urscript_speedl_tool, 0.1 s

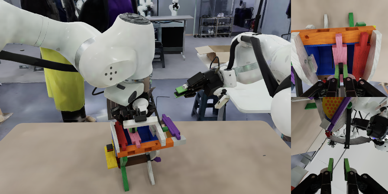R 116 333 724, -89 16 -42, 10 -84 -53, 25. L -46 375 562, -8 96 25, -96 -1 -27, 9. Camera 567, -1 44 90, 100 2 0

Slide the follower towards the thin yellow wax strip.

speedl(in_tool([0.000, 0.000, 0.000, 0.00, 0.00, 0.00]), a=5) # right
rq_move(184) # right
speedl(in_tool([-0.002, 0.025, -0.001, 0.00, 0.00, 0.00]), a=5) # left
rq_move(254) # left
